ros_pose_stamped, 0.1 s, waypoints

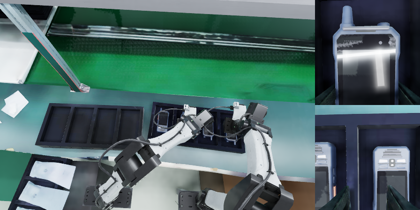R 337 -335 93, 41 -3 -91, -7 -100 0, 39. L 340 -138 33, 39 -6 -92, -8 -100 3, 54. Camera 76 11 837, 42 0 -91, 5 -100 2
right_pose: {position: {x: 0.3369, y: -0.3349, z: 0.0933}, orientation: {x: 0.978, y: -0.034, z: 0.208, w: 0.006}}
right_gripper: {position: 0.0388}
left_pose: {position: {x: 0.3399, y: -0.1379, z: 0.0333}, orientation: {x: 0.979, y: -0.035, z: 0.201, w: 0.022}}
left_gripper: {position: 0.0541}

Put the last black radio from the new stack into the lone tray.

right_pose: {position: {x: 0.3364, y: -0.3342, z: 0.0932}, orientation: {x: 0.977, y: -0.032, z: 0.208, w: 0.009}}
right_gripper: {position: 0.0377}
left_pose: {position: {x: 0.3386, y: -0.1371, z: 0.0149}, orientation: {x: 0.978, y: -0.037, z: 0.207, w: 0.001}}
left_gripper: {position: 0.0690}
